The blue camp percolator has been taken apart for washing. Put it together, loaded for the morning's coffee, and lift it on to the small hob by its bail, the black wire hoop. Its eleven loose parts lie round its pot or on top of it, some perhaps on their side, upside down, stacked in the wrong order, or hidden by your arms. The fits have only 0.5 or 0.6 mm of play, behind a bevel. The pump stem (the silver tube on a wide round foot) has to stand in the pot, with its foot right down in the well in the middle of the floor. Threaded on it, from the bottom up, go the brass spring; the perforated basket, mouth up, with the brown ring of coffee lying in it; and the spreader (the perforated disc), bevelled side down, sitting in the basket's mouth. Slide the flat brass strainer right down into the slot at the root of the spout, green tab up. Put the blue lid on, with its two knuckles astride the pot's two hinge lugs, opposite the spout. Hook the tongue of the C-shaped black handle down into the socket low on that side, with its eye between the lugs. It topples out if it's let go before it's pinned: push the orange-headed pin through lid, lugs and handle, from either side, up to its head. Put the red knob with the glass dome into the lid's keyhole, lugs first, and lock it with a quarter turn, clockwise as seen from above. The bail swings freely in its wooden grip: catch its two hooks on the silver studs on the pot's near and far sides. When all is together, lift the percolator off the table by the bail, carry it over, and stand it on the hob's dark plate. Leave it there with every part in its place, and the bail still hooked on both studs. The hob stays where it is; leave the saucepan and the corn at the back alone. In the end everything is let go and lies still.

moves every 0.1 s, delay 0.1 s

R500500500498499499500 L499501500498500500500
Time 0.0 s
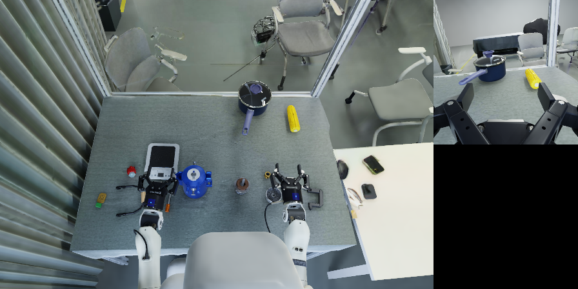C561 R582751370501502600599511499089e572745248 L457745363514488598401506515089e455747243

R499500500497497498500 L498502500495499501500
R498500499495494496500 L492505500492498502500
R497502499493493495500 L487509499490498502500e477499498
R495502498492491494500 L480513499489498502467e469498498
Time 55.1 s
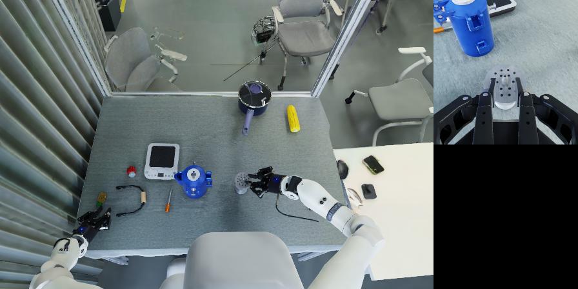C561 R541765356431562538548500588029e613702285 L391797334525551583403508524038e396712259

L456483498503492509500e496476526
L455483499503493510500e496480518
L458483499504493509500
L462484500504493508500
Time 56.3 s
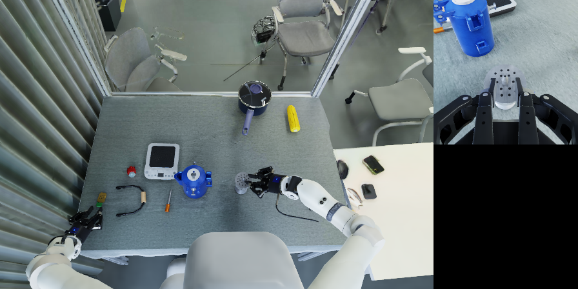C561 R541765356431562538548500588029e613702285 L381793334516550585402501518038e395706265

L496498500
L497499500
L498500500
hold
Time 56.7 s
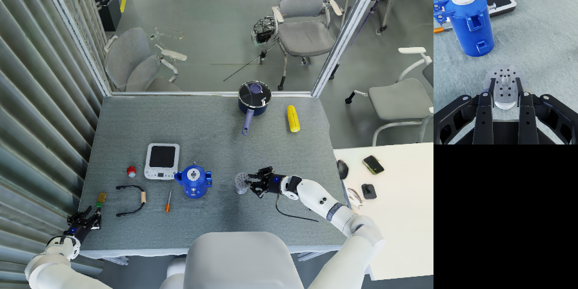C561 R541765356431562538548500588029e613702285 L380793334515550585402500518038e395706265

hold
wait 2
L502503504
L503506508
L504508512
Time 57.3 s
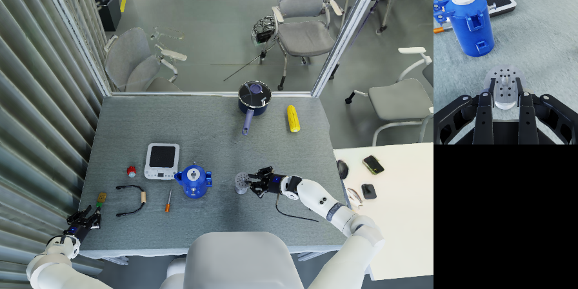C561 R541765356431562538548500588029e613702285 L380794335515550585402500517038e396708266

L504509513500499501500
L504507511
L504505507
L501502503500500500462
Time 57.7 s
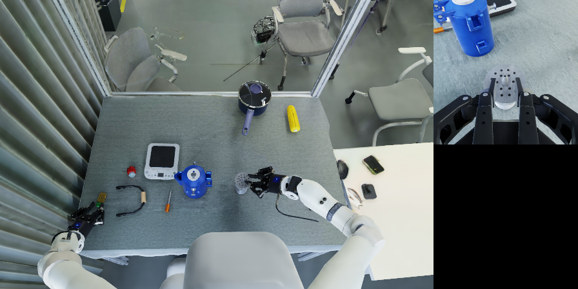C561 R541765356431562538548500588029e613702285 L382796340514550585401499517038e400712268

L501502501500500500462
L500501500500500500474
L500501500500500499480
L500501499500500499480
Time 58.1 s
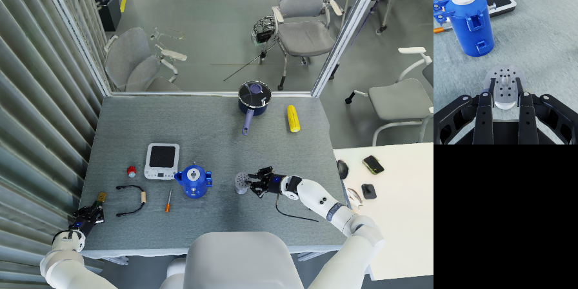C561 R541765356431562538548500588029e613702285 L382796340514550586401499517020e400712268

L500501499500500500480
L501494499
L501488500
L499484502497497498490
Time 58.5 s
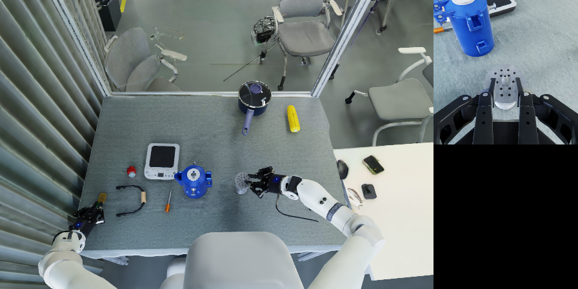C561 R541765356431562538548500588029e613702285 L383795339515550585401500517020e398709268

L498485503495494495490
L502484504493491493490
L506484505491490492490
L512480507490489490490
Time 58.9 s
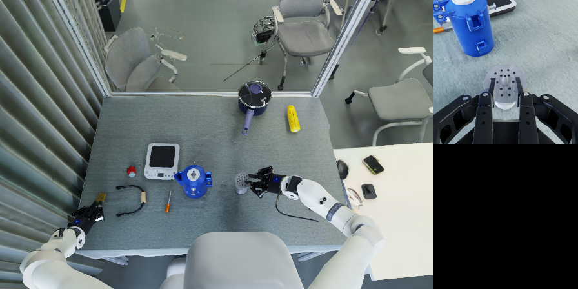C561 R541765356431562538548500588029e613702285 L384791339510560580401510505020e393699267

L515478509490488490490
L520476510491489490490
L524476511491489490490
L528476512490489490490
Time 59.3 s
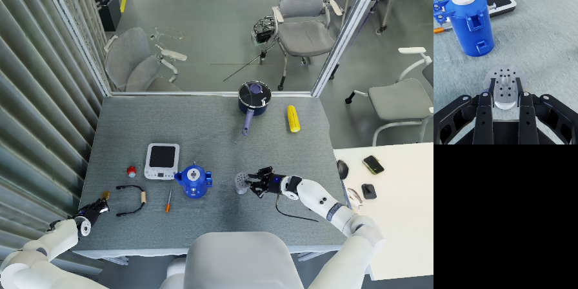C561 R541765356431562538548500588029e613702285 L392784341506572570404523485020e389689267

L531476513490489490490
L532476513491489490490
L532477513492490491490
L523483511495494494490
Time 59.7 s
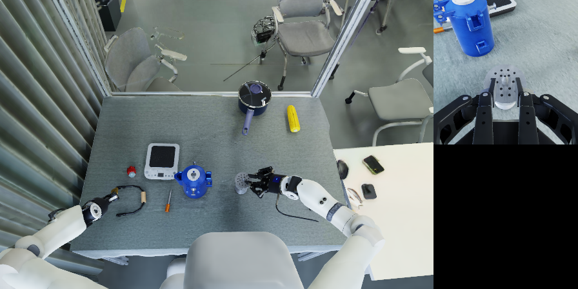C561 R541765356431562538548500588029e613702285 L404777344505581558412531465020e389684269

L524484511495494494490
L528484509492492493490
L528484511495494493490
L528484512495493493490
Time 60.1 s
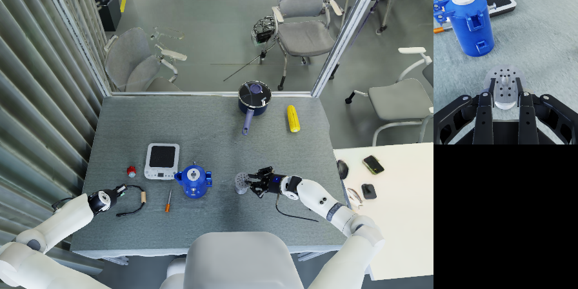C561 R541765356431562538548500588029e613702285 L414771346508586551418535454020e390682272

L530484511493491493490
L529484512495494494490
L528485511494494494490
L531485511492492492490
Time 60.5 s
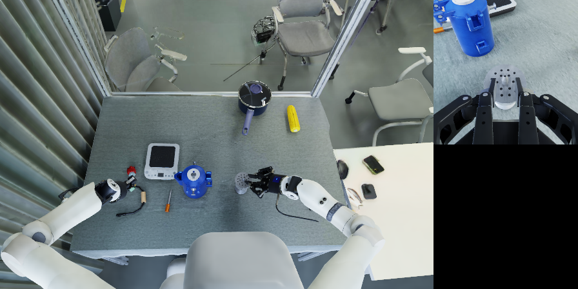C561 R541765356431562538548500588029e613702285 L425767348510591540428535440020e393682278

L528485513495493493490
L527486512495492494490
L530485511492491493490
L527486512494493494490e515491520
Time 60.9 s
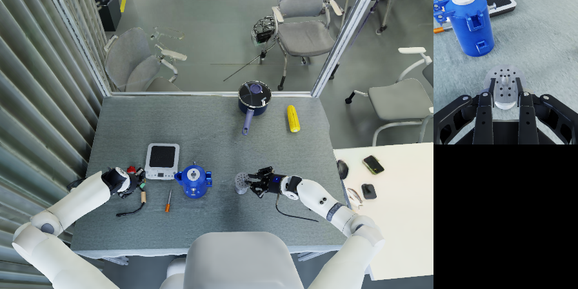C561 R541765356431562538548500588029e613702285 L438762351516594531439534428020e398681285

L526487512495492494490e516489520
L528486513493491493490
L523489511494494494490
L524489511494492494490
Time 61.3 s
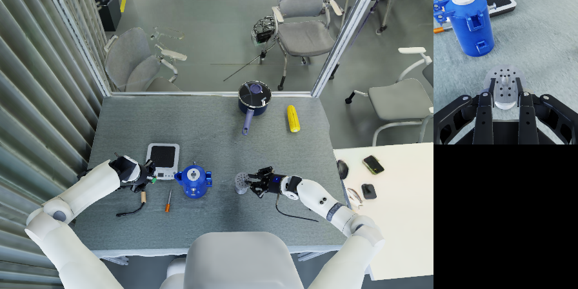C561 R541765356431562538548500588029e613702285 L448757354522595523450531419020e405679292

L529489511491489492490e522489520
L522491510495493494490e518485516
L516491511495493495490
L519492509492491493490
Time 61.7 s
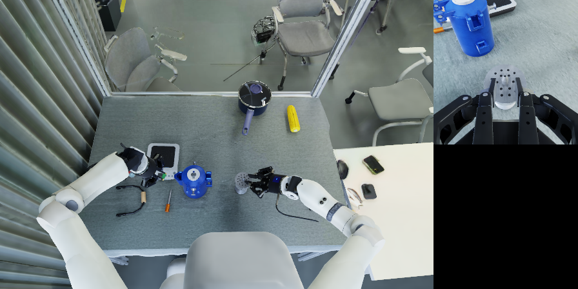C561 R541765356431562538548500588029e613702285 L457754356529595514463525410020e411676298

L517493509495493495490
L514495508495493495490e515489511
L513496507494492494490e517488511
L511495509495493496490
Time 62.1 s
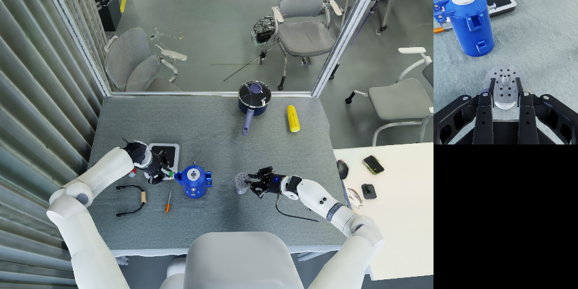C561 R541765356431562538548500588029e613702285 L464753357536593507475517405020e416675302

L507496507497495497490
L506498505497495497490
L506499505496494496490e511495506
L507500504495494496490e513494507
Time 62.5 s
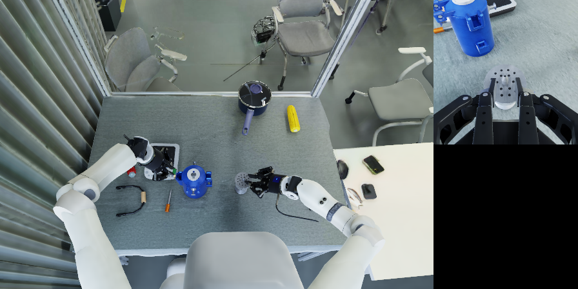C561 R541765356431562538548500588029e613702285 L468752358542591503483512402020e421674304

L504498507497495497490
L504499506496494496490
L504502504494492494490
L502504503494493495490
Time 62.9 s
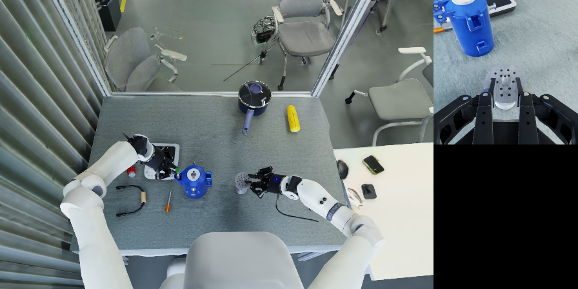C561 R541765356431562538548500588029e613702285 L470752359547588500491505401020e424674306

L500503503495494497490e510500504
L501501503498497498490e508496503
L499499505
L499499505
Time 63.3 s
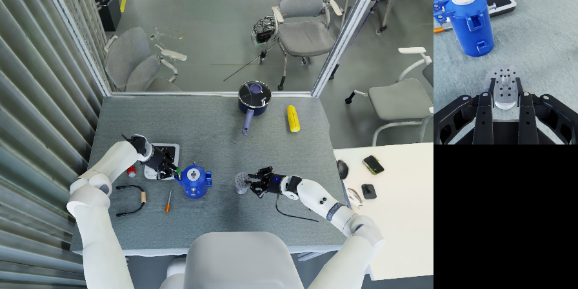C561 R541765356431562538548500588029e613702285 L471753359550586497495500400020e426675307

L499499504
L499499504
L499499503
L499499502
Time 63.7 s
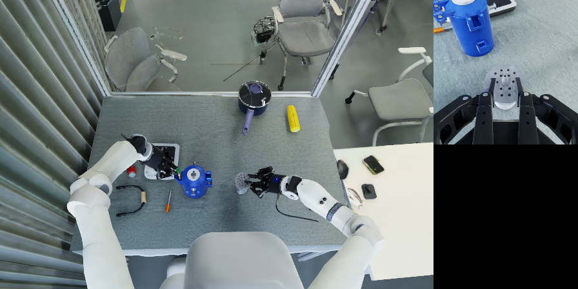C561 R541765356431562538548500588029e613702285 L470753360550586498496501400020e427675307

hold
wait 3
L499503501
L499507501500499501490
L500510499
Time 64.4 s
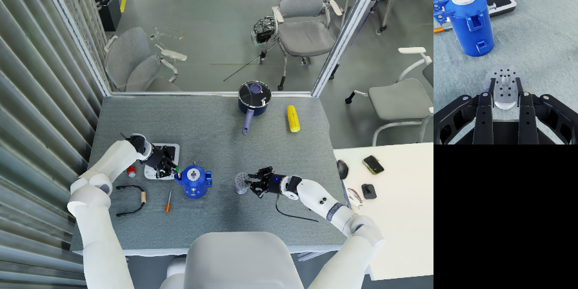C561 R541765356431562538548500588029e613702285 L470753361550587500497502400020e427675307

L500510498
L500510499
L500511499
L501515498e509504503
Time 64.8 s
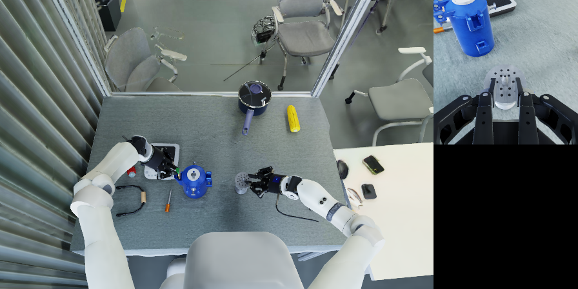C561 R541765356431562538548500588029e613702285 L470757361550587500497501400020e428677308

L500517498e510505503
L500514499
L500509499
L500508498
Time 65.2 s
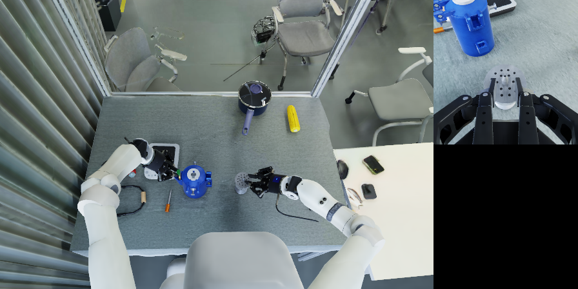C561 R541765356431562538548500588029e613702285 L470762360549587500497501400020e431679309

L500508499
L500509498
L500507498
L500504498e506498502
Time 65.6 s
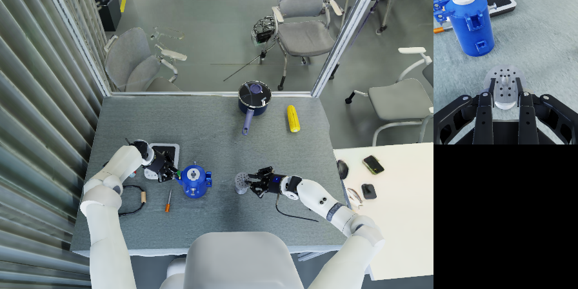C561 R541765356431562538548500588029e613702285 L470764361550587500497501400020e432681309

L500502498e506495502
L500500497500498501490
L500500495500494500490
L500500495500494500490
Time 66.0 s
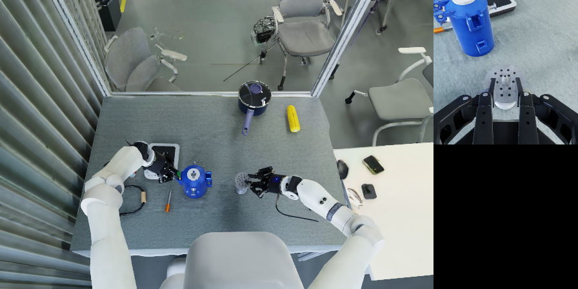C561 R541765356431562538548500588029e613702285 L470764360549587502501502400020e432679309

L499500495500495500490
L499500497
L499500498
hold
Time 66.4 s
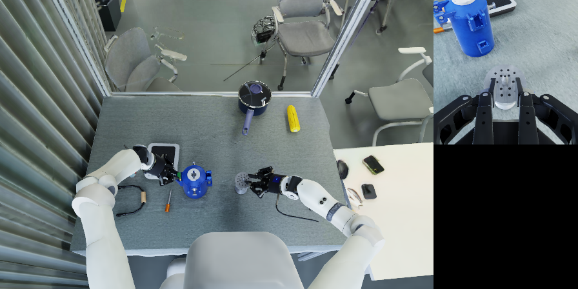C561 R541765356431562538548500588029e613702285 L470764359549587504505502400020e429677308

hold
L499500499499500500514
L499500499499500500510
L500501499500500500508
hold
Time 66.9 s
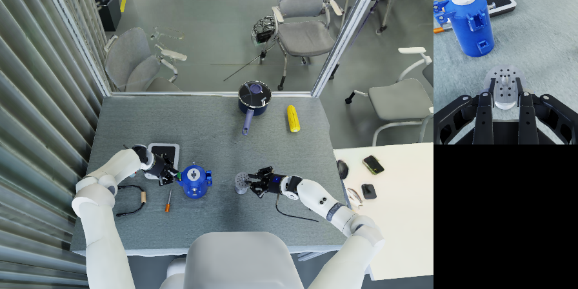C561 R541765356431562538548500588029e613702285 L470764359549587504506502400029e429677308

hold
hold
L493497500
L487495499
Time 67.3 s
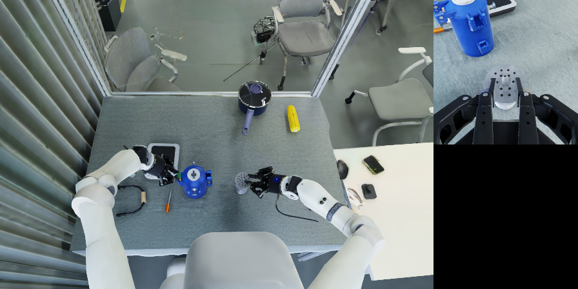C561 R541765356431562538548500588029e613702285 L469764358549587504505501400029e428676307

L480492500501501501500
L478491499501502502500
L480493500504506506500
L485495500507509509500
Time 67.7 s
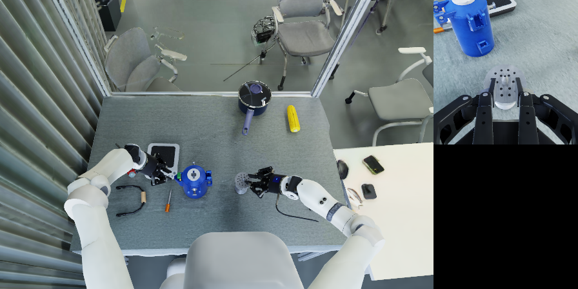C561 R541765356431562538548500588029e613702285 L460762358545589504501504400029e424673306

L486497501509511510500
L483500501509512511500
L481502501509513511527
L481504502509513511527
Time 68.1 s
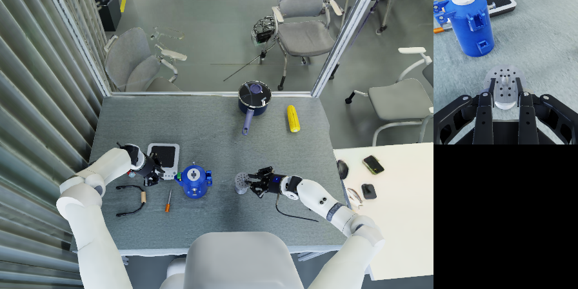C561 R541765356431562538548500588029e613702285 L453762358531595509482515403037e423669305

L480506502509512511518
L479508502509512512500
L478509502509512512500
L478510503509513512500
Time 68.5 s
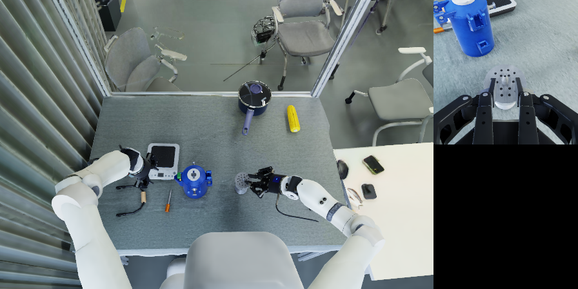C561 R541765356431562538548500588029e613702285 L444766359516597517462523410055e422667305

L478512503508513512500
L478513503508512511500
L479515502509512511500
L479517501508513512500
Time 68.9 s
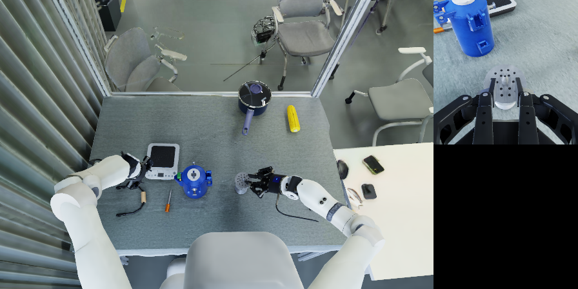C561 R541765356431562538548500588029e613702285 L435771361503596529442525423055e421668304

L479518502508513512500
L480518503508513511500
L482519502508512511500
L482519503508512512500
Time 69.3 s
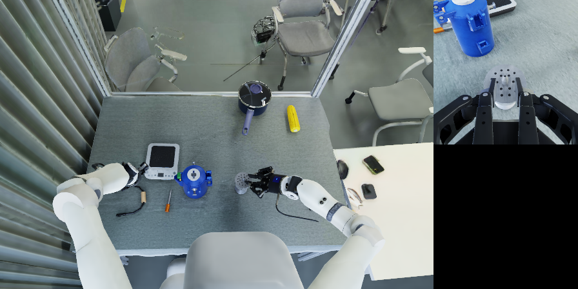C561 R541765356431562538548500588029e613702285 L425777363493591541425522438055e421672304

L484518504508513512500
L485518505508513512500e498522497
L488518505508512512500e497524496
L488518505508511511500
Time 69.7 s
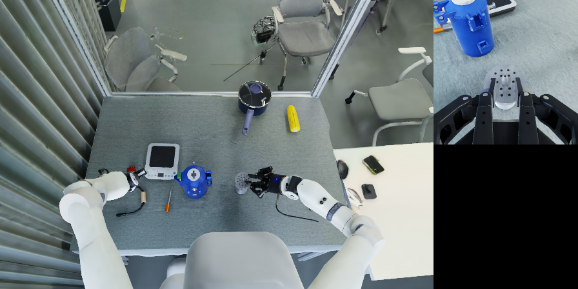C561 R541765356431562538548500588029e613702285 L418783366486583554411514456055e422679304

L490517506507512511500
L493515505506511510500
L498510502504507506500
L499508502504506505500e498514496
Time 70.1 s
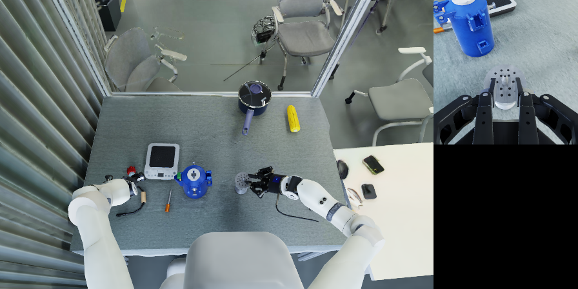C561 R541765356431562538548500588029e613702285 L415788368483575564405505469055e423687304

L499507505505507506500e498515495
L498507501503504504500
L500506501
L501505504
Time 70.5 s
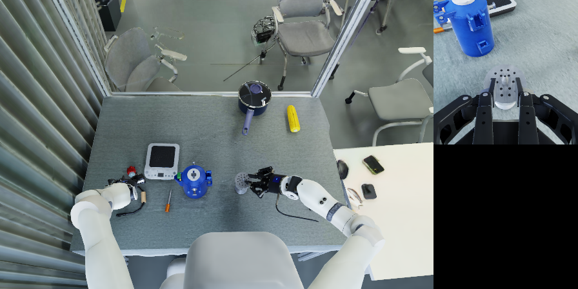C561 R541765356431562538548500588029e613702285 L414790370483571569403500475055e423691303

L501507504
L502507504500501500500
L502506503
L503504502
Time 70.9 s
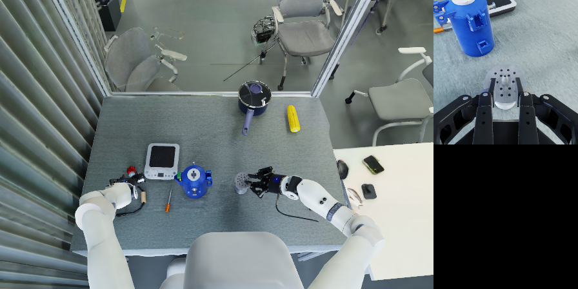C561 R541765356431562538548500588029e613702285 L413792372483570569403499476055e424694302

L503502500
L503501500
L502501500
L502501500
L502501500
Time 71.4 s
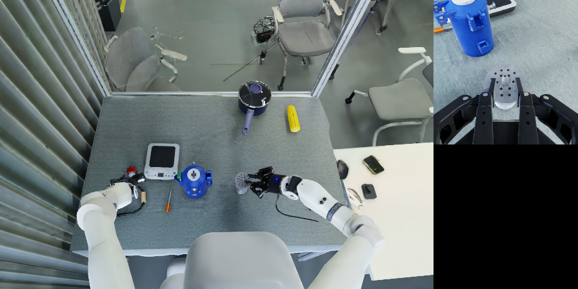C561 R541765356431562538548500588029e613702285 L413792372483571569403500476055e424695302

hold
hold
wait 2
L499504503
L498507506
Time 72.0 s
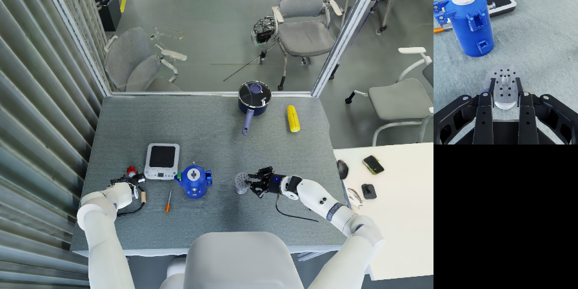C561 R541765356431562538548500588029e613702285 L414793373483571569403500476055e425696302

L498510508
L498512509
L499510507
L499507504
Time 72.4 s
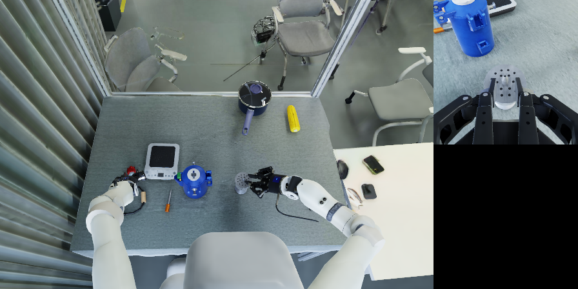C561 R541765356431562538548500588029e613702285 L413797376483571569403500476055e428702301

L499503502500500500460
L500502500500500500460
L500501500500500500460
L500501500500500500462
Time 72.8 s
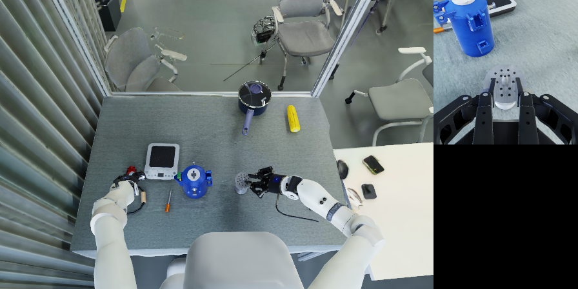C561 R541765356431562538548500588029e613702285 L413797377483571569403500477038e430704301

L500501499500500500462
L500501499499500500462
L500494499
L500487499
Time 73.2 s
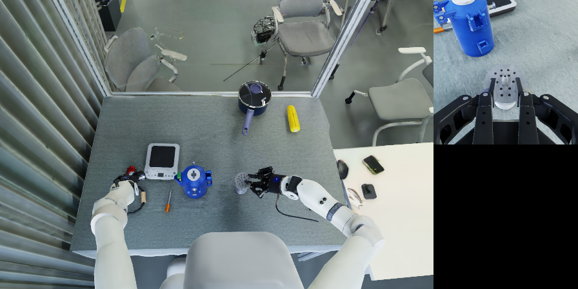C561 R541765356431562538548500588029e613702285 L413797376484571568403500477038e429703301

L499482501499497497490
L498480504497495495490
L502478502494493492490
L506475502493491490490
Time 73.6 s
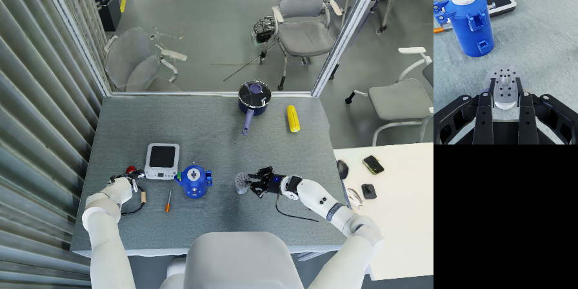C561 R541765356431562538548500588029e613702285 L414792375485577562405505471038e426694303

L511472502493490488490
L514471501493490488490
L518470500492490488490
L522470499492490487490
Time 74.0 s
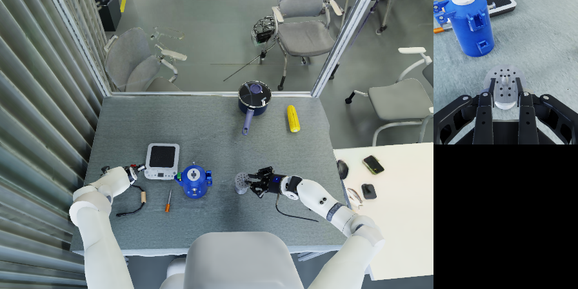C561 R541765356431562538548500588029e613702285 L420782373491586549412517456038e423684304

L526470499493490487490e492477499
L528471497492489488490e494480498
L531471496492489487490
L533472496492490487490
